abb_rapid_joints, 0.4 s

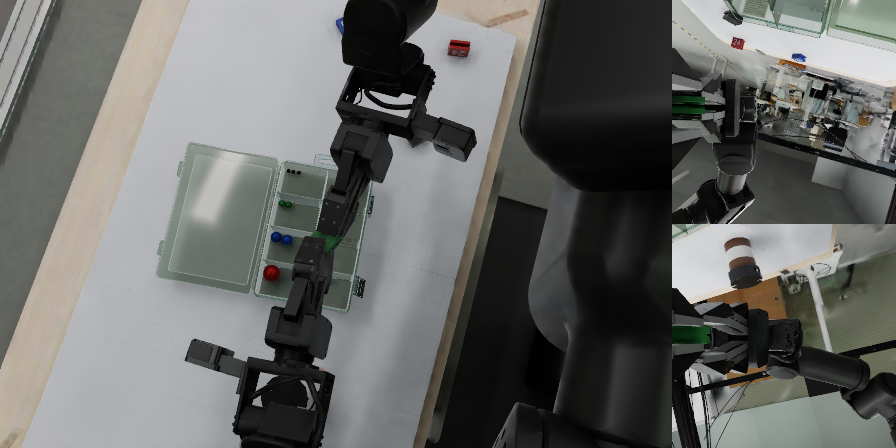R joints -60 -38 128 -88 36 -13 -51, 242 9 173, 8 100 -2, 25 0 97, 14. L joints -5 41 -38 -82 106 58 -30, 250 49 175, 8 -100 -2, 26 0 97, 30. Camera 176 216 1103, 7 -22 -97, -96 -29 0
T_ROB_R: MoveAbsJ [-60.1,-37.6,127.6,-88.1,35.8,-13.0,-50.6], vmax, fine, tool0;
T_ROB_R: g_MoveTo 13.9;
T_ROB_L: MoveAbsJ [-5.3,41.1,-37.9,-82.0,106.4,58.2,-30.5], vmax, fine, tool0;
T_ROB_L: g_MoveTo 30.4;

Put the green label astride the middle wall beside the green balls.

T_ROB_R: g_MoveTo 7.0;
T_ROB_L: MoveAbsJ [-5.2,42.6,-37.7,-81.7,106.1,59.0,-32.1], vmax, fine, tool0;
T_ROB_L: g_MoveTo 31.9;
